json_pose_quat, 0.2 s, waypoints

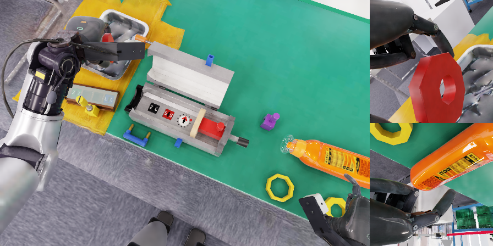R 378 -272 110, 55 28 -79, 82 -35 45, 98, tips 44 67 148, 60 164 151, 32 95 72, 10 104 72, -13 111 70. L 457 453 167, 11 11 -99, -88 -46 -15, 74, tips 48 -104 136, 49 -162 153, 18 -97 70, -3 -104 71, -18 -108 68. Camera 203 77 759, 25 12 -96, 45 -89 0
{"right": {"position": [0.378, -0.272, 0.110], "rotation": [0.057, 0.757, 0.566, 0.323], "gripper": 0.098, "thumb": [0.044, 0.067, 0.148], "index": [0.060, 0.164, 0.151], "middle": [0.032, 0.095, 0.072], "ring": [0.010, 0.104, 0.072], "little": [-0.013, 0.111, 0.070]}, "left": {"position": [0.457, 0.453, 0.167], "rotation": [0.075, -0.854, 0.515, -0.020], "gripper": 0.074, "thumb": [0.048, -0.104, 0.136], "index": [0.049, -0.162, 0.153], "middle": [0.018, -0.097, 0.070], "ring": [-0.003, -0.104, 0.071], "little": [-0.018, -0.108, 0.068]}}

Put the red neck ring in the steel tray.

{"left": {"position": [0.495, 0.500, 0.164], "rotation": [0.108, -0.897, 0.427, -0.038], "gripper": 0.068, "thumb": [0.048, -0.103, 0.136]}}
